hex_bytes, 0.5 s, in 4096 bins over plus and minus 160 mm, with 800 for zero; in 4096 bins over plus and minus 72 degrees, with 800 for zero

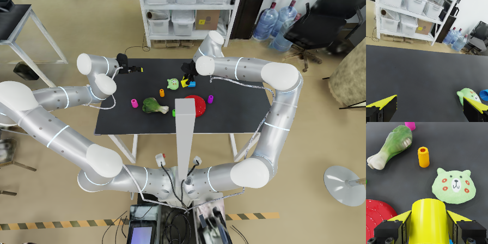R 25 933 837, -46 88 -11, -15 4 99, 46. L -301 854 869, 49 66 57, 87 -38 -31, 85. Camera 1023, 1 87 49, 100 -1 0

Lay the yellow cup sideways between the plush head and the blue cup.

78A9C69827FF9C4776FF9800800800800800800000
